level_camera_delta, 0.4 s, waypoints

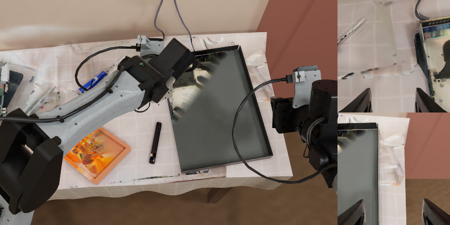R 275 720 325, -8 68 73, 99 -3 13, 56. L -39 777 399, -12 84 52, 99 10 6, 44. Camera 859, 2 93 38, 100 -2 0

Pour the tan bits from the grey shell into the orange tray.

R527474475467503499513 L459469454498516491506
